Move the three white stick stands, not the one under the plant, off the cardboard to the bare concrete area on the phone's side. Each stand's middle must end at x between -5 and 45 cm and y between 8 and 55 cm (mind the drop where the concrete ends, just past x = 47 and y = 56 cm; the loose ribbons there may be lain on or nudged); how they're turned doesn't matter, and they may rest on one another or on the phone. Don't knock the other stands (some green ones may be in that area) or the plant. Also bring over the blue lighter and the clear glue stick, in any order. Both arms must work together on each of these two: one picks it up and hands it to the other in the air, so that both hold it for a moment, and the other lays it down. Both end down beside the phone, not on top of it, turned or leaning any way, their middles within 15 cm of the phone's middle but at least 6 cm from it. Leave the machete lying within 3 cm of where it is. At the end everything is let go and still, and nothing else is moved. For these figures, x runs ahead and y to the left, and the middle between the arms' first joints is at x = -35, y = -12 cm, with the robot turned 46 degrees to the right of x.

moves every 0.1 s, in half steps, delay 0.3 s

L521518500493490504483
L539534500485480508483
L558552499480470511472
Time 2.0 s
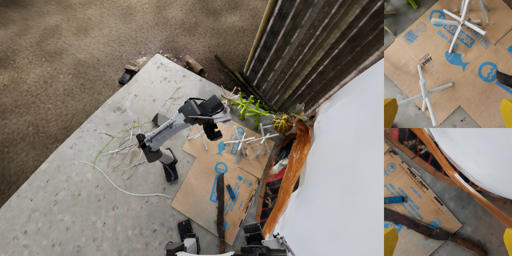C566 R573715224543589514528502404094 L535713345545589511529498404094

L566556502478462513480
L548540501483468510490
L548536501485464508492
L558532499486462506492
L552522500489468503500
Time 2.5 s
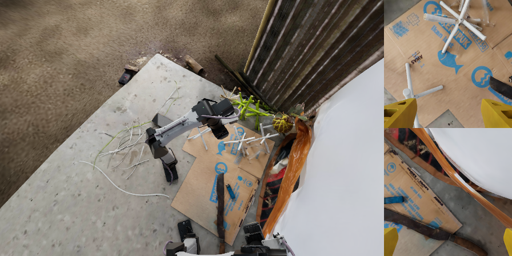C566 R573715224543589514528502404094 L544723344536593506540490409058

L558522501491464504500
L565520499491460504500
L558510499494466500500
L561522498495464505500
L567522498495460505500
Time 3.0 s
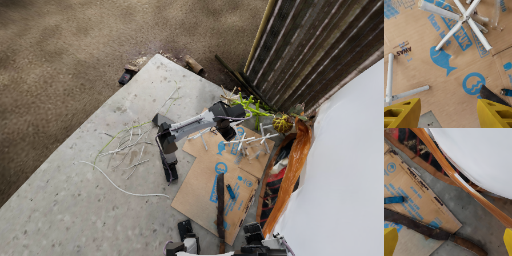C566 R573715224543589514528502404094 L553733343525597502558487419050

L559514498497466503500
L551520495496466505500
L549514497499466504500
L551514495499468504500
L540512497501474504500
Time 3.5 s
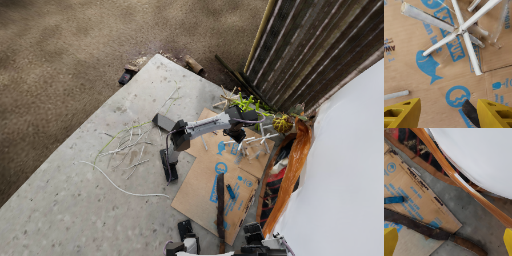C566 R573715224543589514528502404094 L563741342516599500573488433050

L536508497501476502500
L534502499502480499500
L532498498502482499500
L527500499502484501500
L525500499502486499500
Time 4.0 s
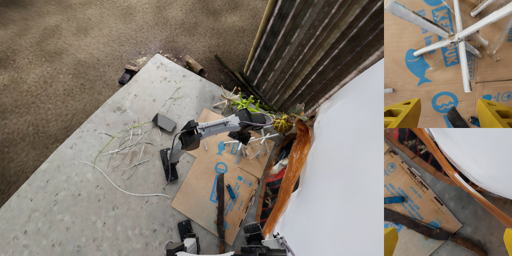C566 R573715224543589514528502404094 L570746340510599500584492446050

L525500499502488499500
L525500499502490499500
L525500501502490499500
L518498501504492499500
L514494502505494497500
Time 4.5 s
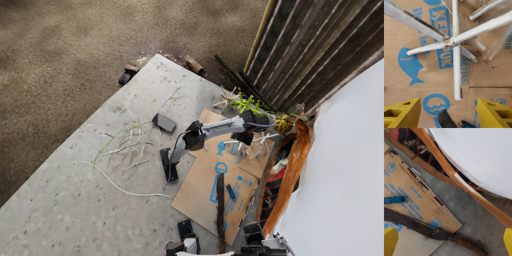C566 R573715224543589514528502404094 L573748339508600500588493452050

L512490501505496497500
L512488501
L512488501
L512490501
L508494502
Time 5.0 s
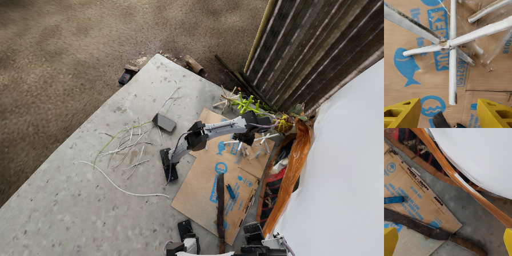C566 R573715224543589514528502404094 L575750339507600501590494456050

L503498503
L502500501
hold
hold
hold
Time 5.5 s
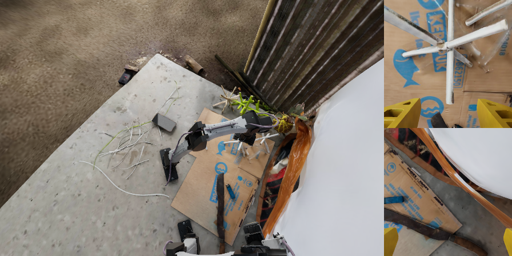C566 R573715224543589514528502404094 L576748339508600502590494456050

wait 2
L502528499500502500500
L503556497
L497582495499504502500
L488582492498504506500
L488558492
L489540495
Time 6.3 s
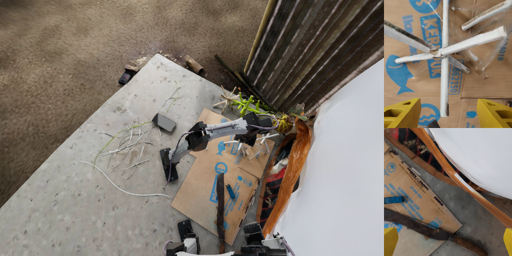C566 R573715224543589514528502404094 L579755340509600503590493456050

L491534495
L490536497
L488524497
L487514496
L488506497
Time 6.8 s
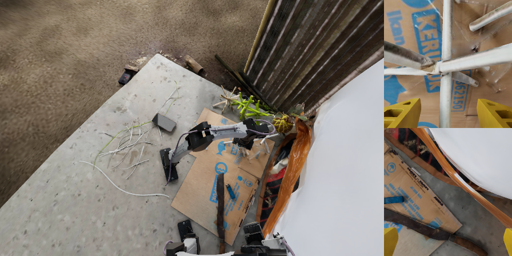C566 R573715224543589514528502404094 L579767339508600503589494456050

L490504497
L492500498500502500460
L496494499499502498460
L498490499501502496471
L500488500501502496489
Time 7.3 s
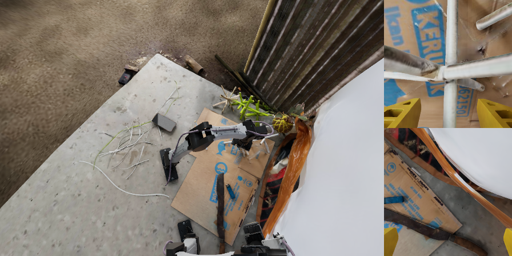C566 R573715224543589514528502404094 L578770339506600502590495456040

L500488500501502496491
L500488500499502496491
L502490499499500498491
L502474499
L502460499
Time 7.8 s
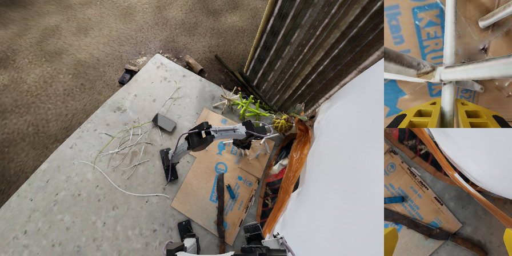C566 R573715224543589514528502404094 L577771339506600502589495455010

L508432500
L518414503500500492491
L520406503501500490491
L518408503500500492491
L516440502500500494491
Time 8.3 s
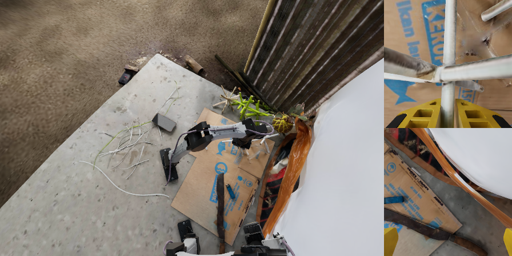C566 R573715224543589514528502404094 L575764338504600502589497455010

L517478505
L510510503
L508512502
L508514502
L510512503
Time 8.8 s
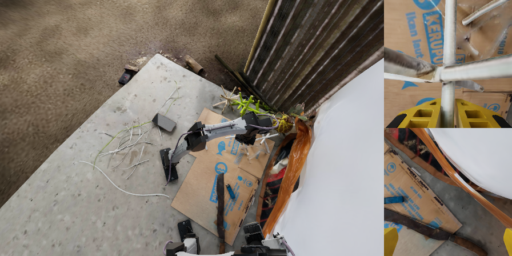C566 R573715224543589514528502404094 L577749338509600503589493454010

L510516503
L506516502
L502512501
L500506500
L500500500
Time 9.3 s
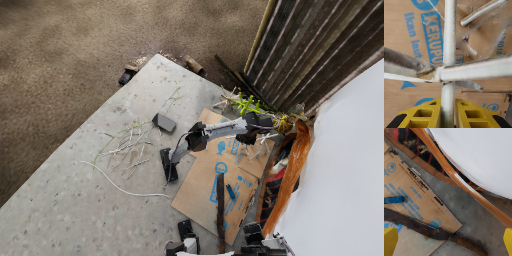C566 R573715224543589514528502404094 L578749338509600502589493454010

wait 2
L502464501505508491491
L502430501507516481491
L499392504512526472491
L492362508514532464491
L464352525516530465491
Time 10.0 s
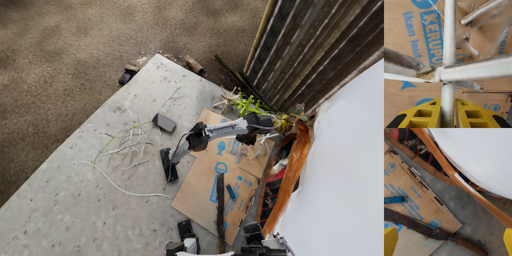C566 R573715224543589514528502404094 L578750338509600502588493453010

L438360545517528467491
L419400561514518479491
L413438561513512491491
L418470550508510500491
L419484544507508504491
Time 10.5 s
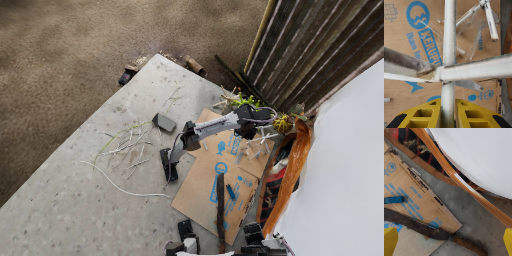C566 R573715224543589514528502404094 L574730343526596506577483438010

L414482543508506502491
L413474538508504500491
L409468535509504496491
L408470533509504496491
L410474531509504498491
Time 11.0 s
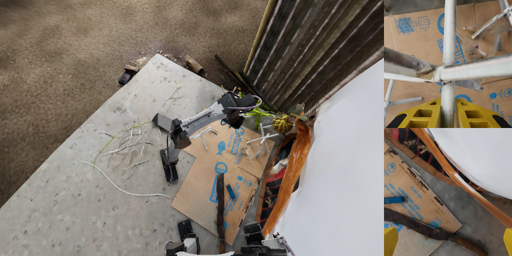C566 R573715224543589514528502404094 L560724355526596510575486435010

L411474529509502498491
L410476527509502498491
L411478523509500498491
L409478521511500497491
L408482518511500499491
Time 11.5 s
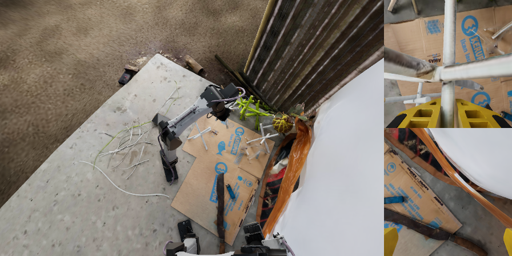C566 R573715224543589514528502404094 L544719363527595515575489435010

L410484517511498499491
L412488517510496501491
L410494517508496502491
L412498517508494502491
L412506517503494505491
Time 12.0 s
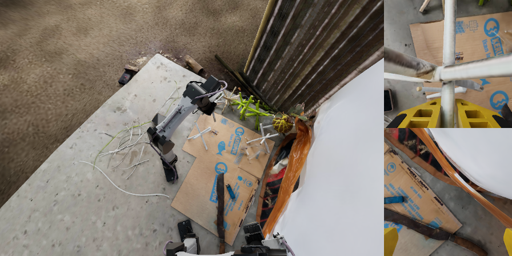C566 R573715224543589514528502404094 L527715370527593523578492438010

L414510518500494506491
L418514519500494508491
L421518522500494508491
L423518524498494508491
L425520525498494508491
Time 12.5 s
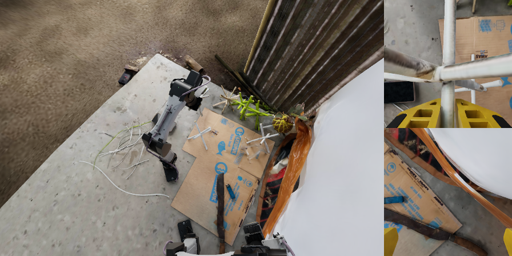C566 R573715224543589514528502404094 L509715378522594527583497445010

L427524530496496507491
L428528536494496507491
L431532539494496507491
L434528542494498507491
L434520544496500505491
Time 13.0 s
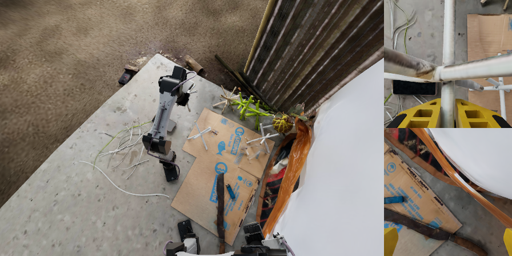C566 R573715224543589514528502404094 L493717385515595529588501452010

L433516546497500503491
L431510545499500504491
L431508545
L433506542501502502491
L431508539501504502491
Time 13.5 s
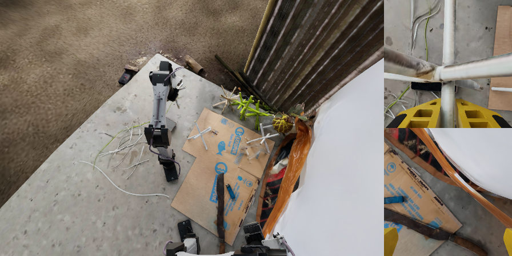C566 R573715224543589514528502404094 L478723394509597524590503456010

L429508539503504503491
L430508537503504503491
L426508536505504504491
L426506534505506504491
L431504531505506504491
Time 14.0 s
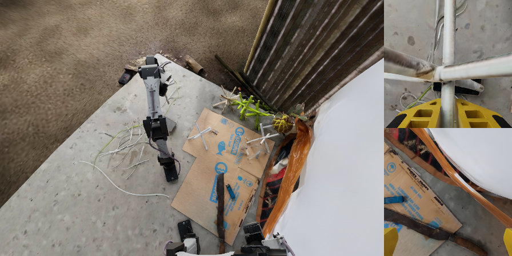C566 R573715224543589514528502404094 L463726403506597523590505458010

L451502526505506504491
L461502520506506502491
L467500516506504502491
L465500515506502500491
L469500514
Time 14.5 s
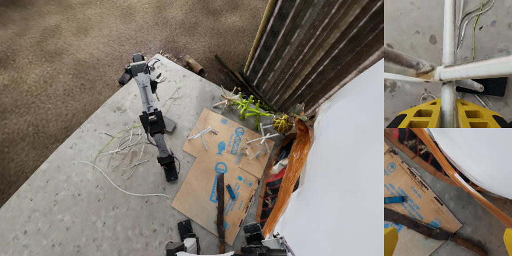C566 R573715224543589514528502404094 L450728409503597524590508456010

L473500513
L478498513506502500491
L480498511
L482498512
L480498513
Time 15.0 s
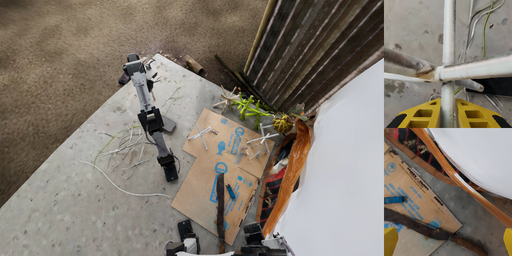C566 R573715224543589514528502404094 L444729411502597525589509455010

L485500510
L490500508
L495498505
L496496505
L495496505
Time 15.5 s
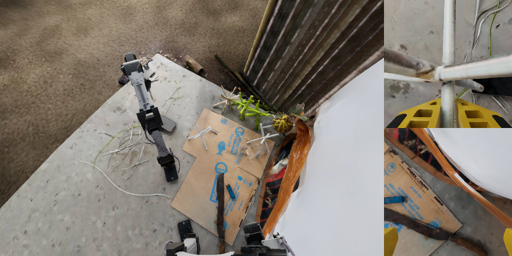C566 R573715224543589514528502404094 L441729413502597525589510455010

L495498503
hold
hold
hold
hold
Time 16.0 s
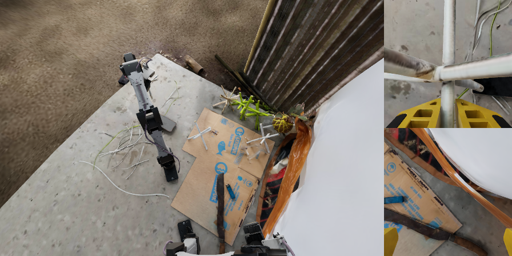C566 R573715224543589514528502404094 L440729413502596526589510455010

hold
hold
L486516498496488499491
L469530498493478496491
L454548495488464492491
L444566493482456489491
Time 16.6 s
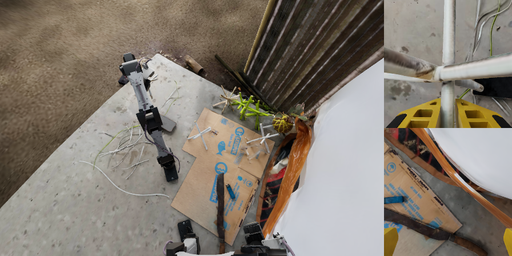C566 R573715224543589514528502404094 L440729413503596528589510455010

L442574492481452486491
L441572490481450486491
L441570488483448487491
L443568488482448489491
L443566488482448489491
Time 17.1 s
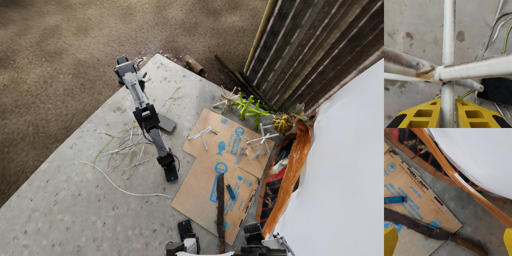C566 R573715224543589514528502404094 L430736414502597524597504474010

L441566488482448489491
L437560489484448491491
L434552490487448494491
L441550490488452497491
L449548490488458497491
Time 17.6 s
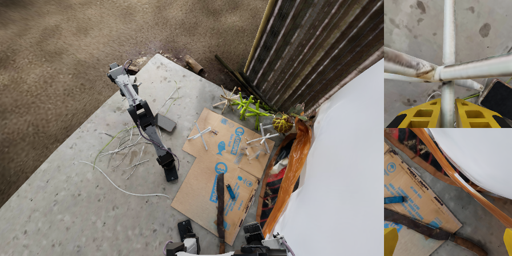C566 R573715224543589514528502404094 L418750412505599515600494505010

L456544494490464499491
L469530498492474500491
L482526499495482503491
L488524499496490505491
L493528494495492503491
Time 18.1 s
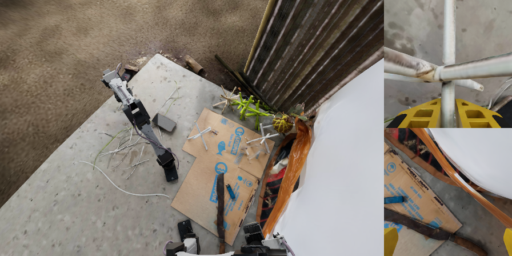C566 R573715224543589514528502404094 L408760411508599509595490530010

L500530484492494500491
L500524485491494502491
L500520485493494502491
L499518487493494502491
L502518486493496502491
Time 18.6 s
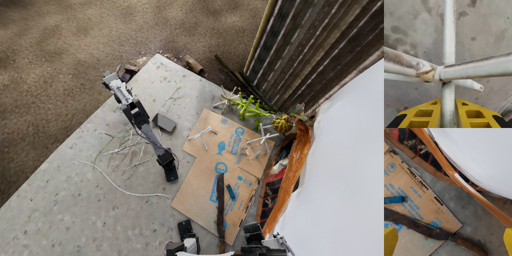C566 R573715224543589514528502404094 L406766412507599510593490534010

L499510487495496503491
L499506487495496503491
L499500487495496503491
L501498488495496503491
L499498487495496503491
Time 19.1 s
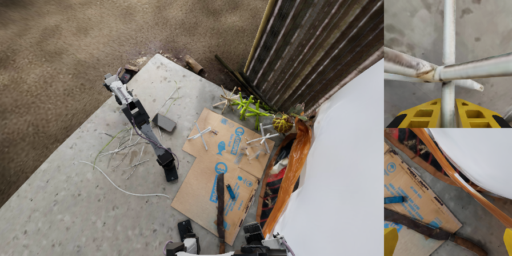C566 R573715224543589514528502404094 L406770412507599509593490535010

L499498487495496503540
L498494491497496503540
L500492494497498503528
L499490496
L501490498
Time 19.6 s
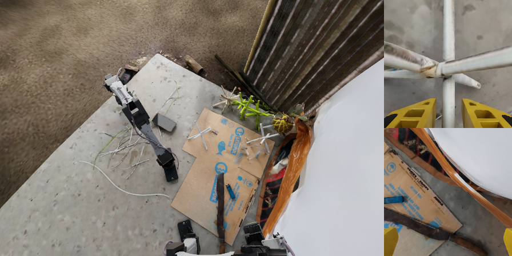C566 R573715224543589514528502404094 L406771411507599508593490536035

L502490499
L502490501
L502490501
L502494501
L501496502
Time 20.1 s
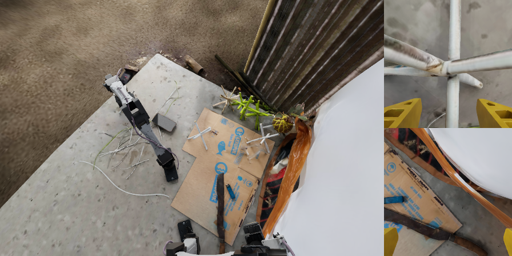C566 R573715224543589514528502404094 L406771410506600507593492537049

hold
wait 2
L500462500505500504500
L499424498509500505500
L507392496514502508500
L515374500520502512500
